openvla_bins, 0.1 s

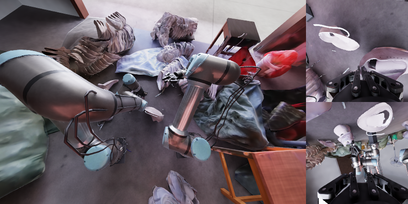R 103 -191 792, -88 38 -28, 48 72 -51, 29. L -94 -61 881, 22 29 93, -94 -18 28, 7. Camera 953, 3 -36 -93

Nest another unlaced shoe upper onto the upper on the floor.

128 128 128 128 128 128 87 127 129 132 128 128 128 1
